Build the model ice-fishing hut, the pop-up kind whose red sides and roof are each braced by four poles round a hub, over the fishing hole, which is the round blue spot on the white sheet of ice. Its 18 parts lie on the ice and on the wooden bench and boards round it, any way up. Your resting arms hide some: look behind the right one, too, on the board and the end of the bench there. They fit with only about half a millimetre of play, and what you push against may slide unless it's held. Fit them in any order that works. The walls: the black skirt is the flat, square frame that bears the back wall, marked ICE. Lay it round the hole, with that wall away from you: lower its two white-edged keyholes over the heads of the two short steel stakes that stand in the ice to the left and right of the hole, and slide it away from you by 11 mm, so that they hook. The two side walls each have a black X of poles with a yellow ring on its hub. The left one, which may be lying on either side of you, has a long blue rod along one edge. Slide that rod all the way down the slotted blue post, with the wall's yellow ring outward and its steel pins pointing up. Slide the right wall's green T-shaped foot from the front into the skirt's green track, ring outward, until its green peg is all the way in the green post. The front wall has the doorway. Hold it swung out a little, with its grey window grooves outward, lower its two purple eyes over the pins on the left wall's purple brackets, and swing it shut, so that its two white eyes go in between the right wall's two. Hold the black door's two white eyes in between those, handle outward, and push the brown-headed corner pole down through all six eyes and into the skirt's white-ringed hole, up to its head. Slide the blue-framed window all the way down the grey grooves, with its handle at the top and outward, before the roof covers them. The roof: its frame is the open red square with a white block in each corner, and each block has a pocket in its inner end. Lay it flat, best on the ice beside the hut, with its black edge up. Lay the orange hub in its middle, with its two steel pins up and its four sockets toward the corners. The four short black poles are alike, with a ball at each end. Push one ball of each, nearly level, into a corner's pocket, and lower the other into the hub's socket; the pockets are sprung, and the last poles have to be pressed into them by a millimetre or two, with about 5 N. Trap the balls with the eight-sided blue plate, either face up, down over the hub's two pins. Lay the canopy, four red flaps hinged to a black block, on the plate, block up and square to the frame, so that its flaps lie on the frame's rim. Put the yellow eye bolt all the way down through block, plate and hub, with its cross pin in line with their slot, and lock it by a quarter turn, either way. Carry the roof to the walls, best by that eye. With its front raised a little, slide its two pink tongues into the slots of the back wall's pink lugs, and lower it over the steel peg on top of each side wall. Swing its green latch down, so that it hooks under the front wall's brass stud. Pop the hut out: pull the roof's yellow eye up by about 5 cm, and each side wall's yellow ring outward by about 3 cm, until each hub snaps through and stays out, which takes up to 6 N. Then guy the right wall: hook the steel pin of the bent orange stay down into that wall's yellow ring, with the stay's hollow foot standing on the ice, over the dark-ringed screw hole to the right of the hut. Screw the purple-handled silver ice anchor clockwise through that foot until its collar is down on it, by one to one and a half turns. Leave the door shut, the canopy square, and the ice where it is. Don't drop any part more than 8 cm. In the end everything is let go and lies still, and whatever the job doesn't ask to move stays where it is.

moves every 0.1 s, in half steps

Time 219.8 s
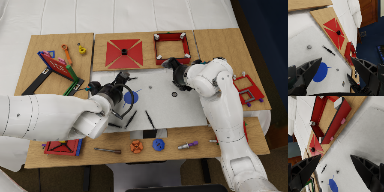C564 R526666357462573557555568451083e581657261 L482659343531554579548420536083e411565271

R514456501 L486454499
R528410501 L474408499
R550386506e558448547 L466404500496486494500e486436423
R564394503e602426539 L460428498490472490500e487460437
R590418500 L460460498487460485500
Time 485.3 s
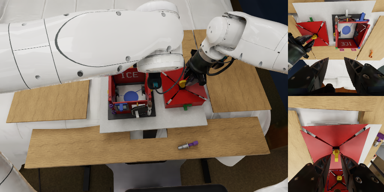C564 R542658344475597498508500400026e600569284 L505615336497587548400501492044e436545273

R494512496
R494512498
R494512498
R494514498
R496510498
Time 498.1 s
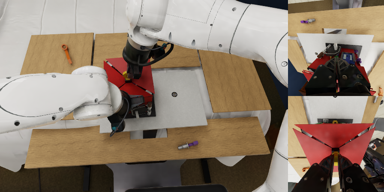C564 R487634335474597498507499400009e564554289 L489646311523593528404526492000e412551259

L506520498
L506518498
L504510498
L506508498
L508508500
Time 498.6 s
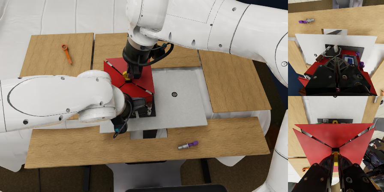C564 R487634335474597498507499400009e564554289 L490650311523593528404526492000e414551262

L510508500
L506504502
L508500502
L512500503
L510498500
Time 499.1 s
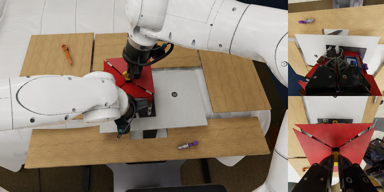C564 R487634335474597498507499400009e564554289 L492651311522593528404526492000e416551264

L504498500
hold
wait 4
R500490500 L492498500
R500480500 L484498499
R500472502 L478484493
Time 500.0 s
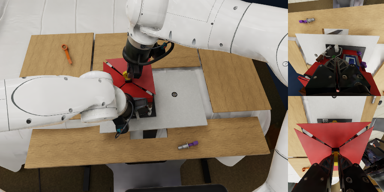C564 R487632335475597497507498400009e564554289 L491650311523593528404526492000e414552262

R500470504 L477468487
R498472504 L481460485
R498478504 L485466485
R498482504 L489472487
R500486504 L492478490
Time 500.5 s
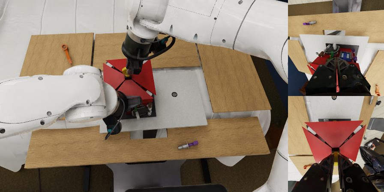C564 R487627335474597497507499400009e564552287 L487641309523593528404526492000e409551254

R500484504 L496488494
R500482504 L498498496
R500482504e493484488 L498502496
R500490504e492486490 L498502498
R502492504
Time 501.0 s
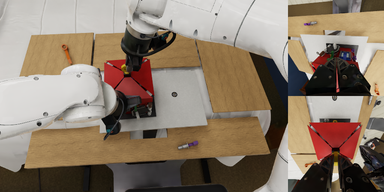C564 R487624335474597497507499400009e563550286 L487640308523593528404526492000e409551253

R502490502 L498502498
R502488502
R502490502
R502494504
hold
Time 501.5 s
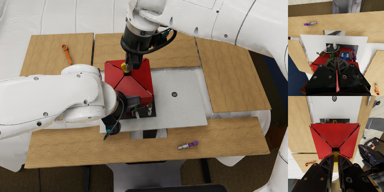C564 R487621335474597497507499400009e563549285 L487640308523593528404526492000e409551253

hold
hold
R502500502502500500514
R500500502502500500513
R500500500502500500510
hold
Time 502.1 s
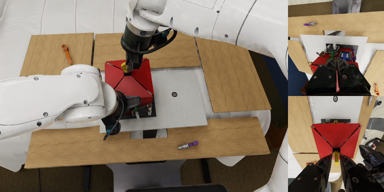C564 R487621335474597498507500400020e563548285 L486641308523593528404526492000e408551252

hold
hold
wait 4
R506482500 L491456484490486492514
R510462500 L480414467481474485508
R534444508500502510506 L477396475479466479506
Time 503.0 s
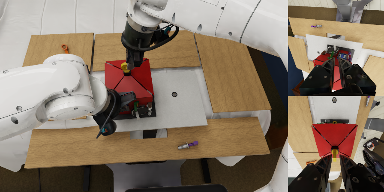C564 R489617335473596497508499400022e566548284 L483630303526594521408531477009e404553245

R556438511499502520506 L475402479475462479500
R576486512498502532508 L472422491473458477506
R582540508498500540505 L470440503473456477506
R576580500494500536508 L467462510471456477511
R564594499495500530506 L467474518471456477508
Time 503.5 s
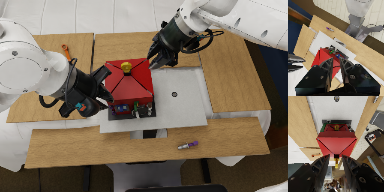C564 R505620337446584497508502400034e591555281 L476615301540591508431536437018e398559237

R552604498495500524500 L465494526469456477511
R550608500493500522500 L464508532471456477508
R542610498495500520500 L464528540469456477511
R540612500495502516500 L464542546469458477508
R512604495495500512500 L461560558469456479507
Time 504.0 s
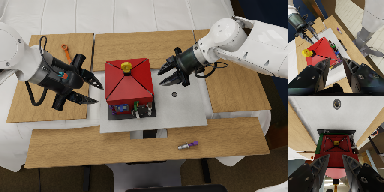C564 R515645338431573496508501400036e603571282 L467621310556583502467525409034e395566239

R488596495496500508500 L463572564469456479500
R486558493 L465584566473462481500
R496524496 L467590569475466483500
R500504502 L471592567479470485500
L471594567483472487500
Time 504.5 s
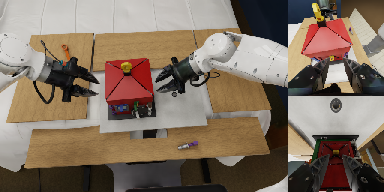C564 R513655337430571494508500400036e602576285 L460643326568573504500506400036e398569251

L496588552486480491500
L518582539490486496500
L519544519496494498500
L504512506
L500496508
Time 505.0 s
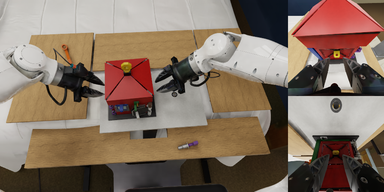C564 R513655337430571494508500400036e602576286 L462656332570571505508499400036e401572261

L500498506
L500498504
L502498504
L502498504
L500498504
L500498504
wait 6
R490512500 L512510501
R480520497 L522520499
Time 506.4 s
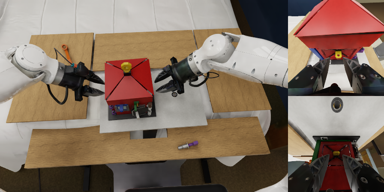C564 R512657337430571495508500400036e601577286 L463657333570571506509500400036e402572262

R480520495 L522520495
R482514495 L516516495
R484510497 L514512497
R486508497 L514512497
R488506497 L512510499
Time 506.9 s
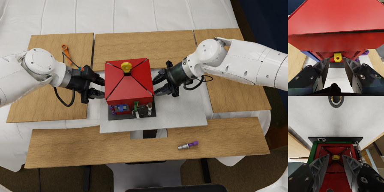C564 R509661337430571494508500400036e599578288 L467661333570571506508500400036e403573264

R490504500 L508506498
R490502500 L508504498
R490504500 L510506498
R488506499 L510510498
R490504500 L508508498
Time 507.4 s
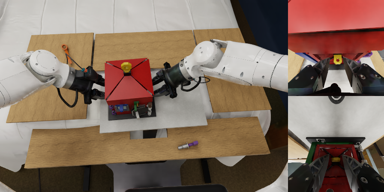C564 R507662336430571494508500400036e598579289 L469662333570571506508500400036e404574266

R494498500500500500464 L504502498500500500464
R498496500500500500464 L502500498500500500464
R498496500500500500479 L500500498500500500478
R498496500500500500479 L500500500500500500479
R498496500500500500479 L500500500500500500479
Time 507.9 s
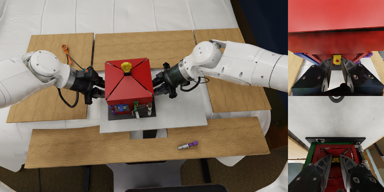C564 R506663336430571494508500400022e597579290 L469663333570571506508500400022e404574266

R498496500 L500500500500500500479
R498496500
R498496500
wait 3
R506498502 L494500500
R512498503 L486500501
R518498505 L480500503
